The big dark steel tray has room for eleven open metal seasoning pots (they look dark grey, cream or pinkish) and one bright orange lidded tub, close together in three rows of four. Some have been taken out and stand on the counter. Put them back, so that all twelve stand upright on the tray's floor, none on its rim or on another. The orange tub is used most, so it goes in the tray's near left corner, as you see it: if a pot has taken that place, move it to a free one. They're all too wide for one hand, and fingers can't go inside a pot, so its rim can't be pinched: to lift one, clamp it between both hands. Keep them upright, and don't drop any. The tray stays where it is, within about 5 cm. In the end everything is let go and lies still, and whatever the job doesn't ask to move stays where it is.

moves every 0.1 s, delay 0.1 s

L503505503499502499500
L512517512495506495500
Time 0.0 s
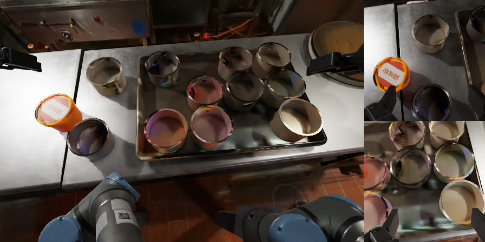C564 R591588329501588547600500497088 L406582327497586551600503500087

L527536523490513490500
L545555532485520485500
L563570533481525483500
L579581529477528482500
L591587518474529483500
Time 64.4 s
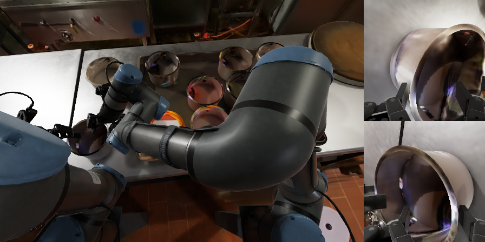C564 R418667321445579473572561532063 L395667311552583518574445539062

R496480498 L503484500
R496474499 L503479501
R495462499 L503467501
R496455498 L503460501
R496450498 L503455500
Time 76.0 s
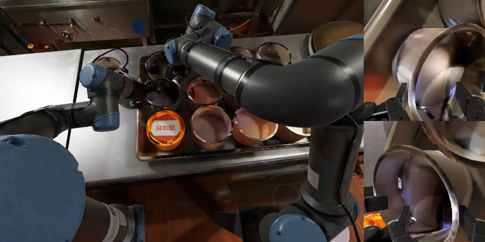C564 R489665376459582460563557553063 L471666360543584532561446559062

R497503499 L502500501
R498503499 L502501501
R498503499 L501500501
R498502499 L501500501
R499503500 L501501500
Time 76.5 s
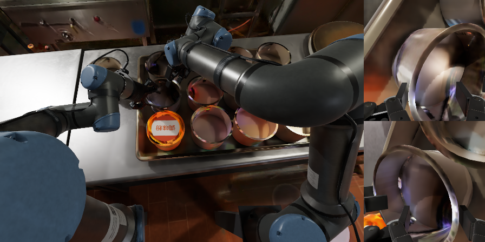C564 R489666376459582460563557553063 L471667360544584532561446559062

R499503500
R499503500 L501501500
R499502500 L500501501
L500500501
hold
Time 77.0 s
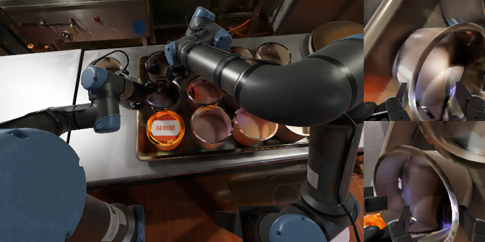C564 R489667376459582460563557553062 L471667360544584532561446558062

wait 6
R501502501 L499499499
R503502503 L497499497
R505496505 L495493495
R506490506 L494488495
R505474506 L495472496
R505460505 L496461497
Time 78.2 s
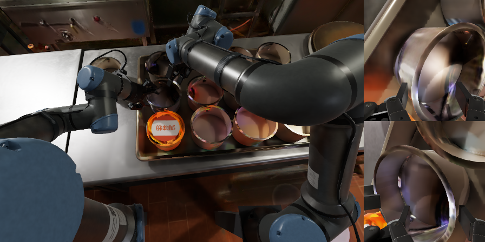C564 R491664377459581459563558552062 L469664359544584532561446558061

R490455509501504500500 L481456506502504501500
R476461511502508500500 L466462515503508502500
R463467514501511501500 L454466522504510502500
R462466513501510501500 L455466522504510502500
R463466514501510501500 L455467521504510502500
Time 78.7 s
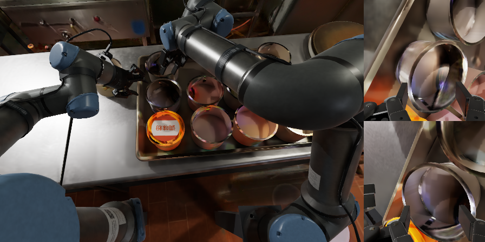C564 R481646382454582465568558546062 L456647364545584530568445549061

R463469513501511500500 L455467521504511502500
R476481509501507501500 L471479514502507501500
R489492504501503500500 L487491506501503500500
hold
hold
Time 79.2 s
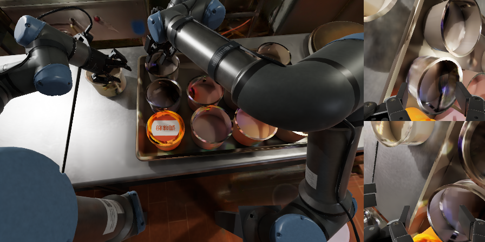C564 R472638385451582471572557540062 L445639370547584529573445541061

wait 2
L496499503500501501500
L487499510501504501500
L473500520501507502500
L459501530503511502500
L448502536503514503500
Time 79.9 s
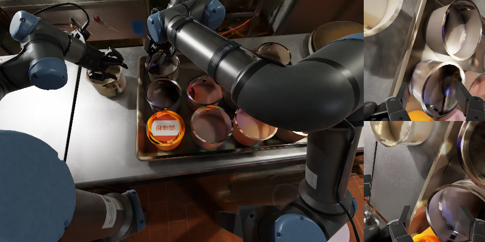C564 R472638385451582471571557540062 L437638375547584527577446534061

L439505539505516502500
L433507538505517502500
L430510535506517501500
L431511530506517501500
L435513525506515500500
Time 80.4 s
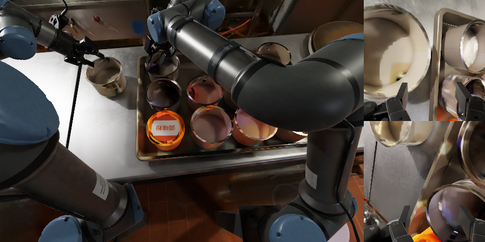C564 R472638385451582471572557540062 L408641392551583521584447508061

L444512519505513500500
L456510514504510499500
L472507508502507499500
L487504503501503499500
L497502500
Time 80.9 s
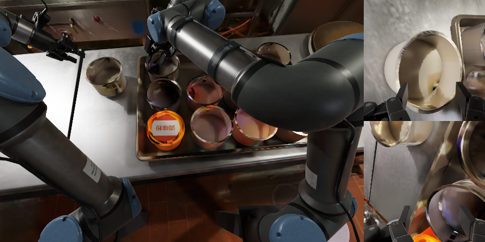C564 R472638385451582471572557540062 L390644398555582518584446493061

hold
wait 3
R496501502500501500500
R487503506500504499500
R472506513501508498500
R457508518502512498500
